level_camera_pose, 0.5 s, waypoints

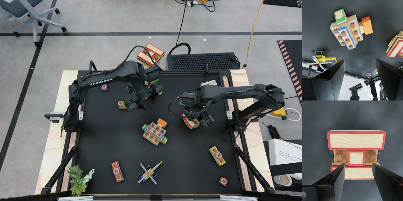R 234 905 330, 0 100 0, -50 0 87, 38. L -12 792 327, 29 89 -34, 80 -3 60, 45. Camera 1010, 0 91 41, 100 0 0
R558726332500600500450500587038 L497698332529589466580497560045

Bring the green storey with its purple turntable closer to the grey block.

R559724332501600499451501587037 L495699332528590468577499564045
